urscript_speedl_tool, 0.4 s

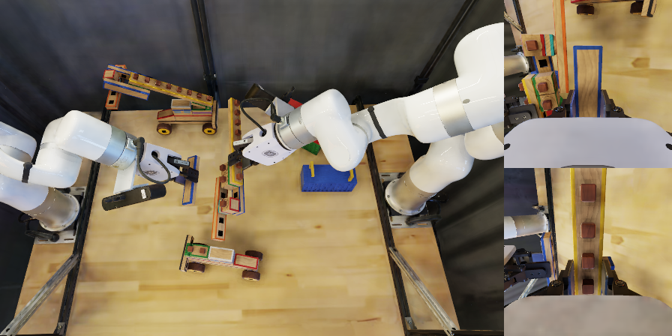R -49 728 375, -70 71 -3, 71 70 3, 31. L -173 739 337, 59 80 3, -80 59 7, 31. Camera 988, -2 90 44, 100 2 0

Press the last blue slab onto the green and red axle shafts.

speedl(in_tool([0.001, -0.001, -0.001, 0.00, 0.00, 0.00]), a=5) # right
rq_move(200) # right
speedl(in_tool([0.023, -0.124, -0.006, 0.27, -0.03, -0.22]), a=5) # left
rq_move(199) # left
